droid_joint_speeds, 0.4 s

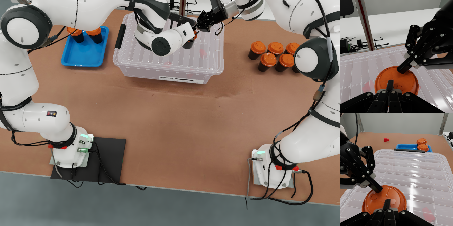R joints 19 28 7 -93 62 119 -110, 579 -58 285, -15 81 -57, 98 19 0, 0. L joints 2 35 -62 -108 105 134 -101, 544 -21 286, 78 -26 -57, -32 -95 0, 0. Camera -202 -2 1038, 37 2 -93, 9 -100 1

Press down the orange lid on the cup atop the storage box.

[-0.01, -0.13, -0.03, 0.03, -0.05, -0.11, 0.13, 1.00, 0.16, -0.14, -0.17, 0.00, -0.23, 0.00, 0.18, 1.00]
